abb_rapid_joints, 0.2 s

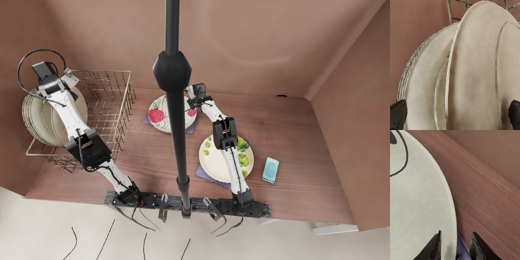R joints 24 151 131 -24 -1 -18, 621 25 69, 65 30 -70, 58 -79 19, 21. L joints 40 105 117 -53 -9 64, 355 610 342, 44 62 -65, -10 -68 -72, 86. Camera -180 -30 964, 54 2 -84, 8 -100 2
T_ROB_R: MoveAbsJ [23.7,150.9,131.4,-24.3,-1.4,-17.9], vmax, fine, tool0;
T_ROB_R: g_MoveTo 21.1;
T_ROB_L: MoveAbsJ [40.4,105.4,117.5,-52.7,-9.0,64.0], vmax, fine, tool0;
T_ROB_L: g_MoveTo 85.6;

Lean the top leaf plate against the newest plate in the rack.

T_ROB_R: g_MoveTo 19.9;
T_ROB_L: MoveAbsJ [41.3,104.3,113.8,-46.7,-13.6,71.1], vmax, fine, tool0;
T_ROB_L: g_MoveTo 89.9;
